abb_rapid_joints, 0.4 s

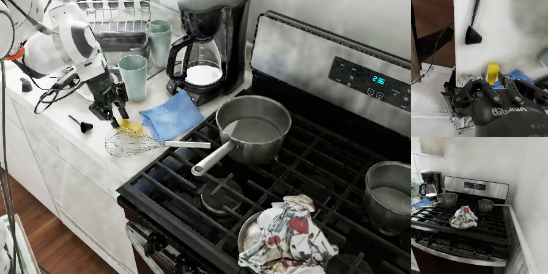R joints 26 13 16 -126 -32 126 124, 435 295 39, 17 -33 -93, 86 51 -3, 44. Camera 152 -604 839, 39 61 -69, 84 -54 0
MoveAbsJ [26.0,12.6,16.5,-125.5,-32.3,126.1,123.8], vmax, fine, tool0;
g_MoveTo 44.0;

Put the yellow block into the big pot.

MoveAbsJ [25.9,14.2,15.9,-125.6,-33.5,129.0,126.0], vmax, fine, tool0;
g_MoveTo 44.2;
